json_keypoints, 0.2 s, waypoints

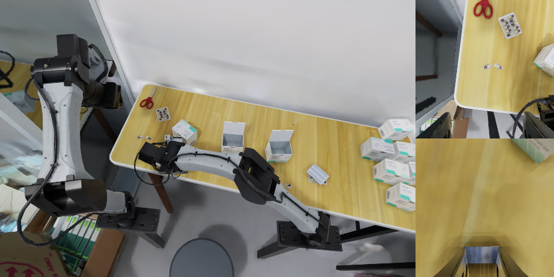R 211 179 15, 40 6 -92, 12 -99 -2, 25. L 271 355 301, 44 -1 -90, 0 -100 2, 56. Camera -156 41 862, 51 2 -86, 9 -100 2
{"right": {"points": [163.5, 170.9, 124.9, 208.5, 201.0, 15.4, 213.9, 156.2, 14.7]}, "left": {"points": [218.3, 356.8, 408.7, 271.6, 317.2, 301.7, 271.3, 393.4, 300.5]}}

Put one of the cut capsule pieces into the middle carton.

{"right": {"points": [163.4, 171.9, 126.2, 207.6, 199.6, 16.3, 212.4, 160.2, 15.5]}, "left": {"points": [218.5, 356.8, 408.8, 271.9, 317.2, 301.8, 271.6, 393.6, 300.7]}}
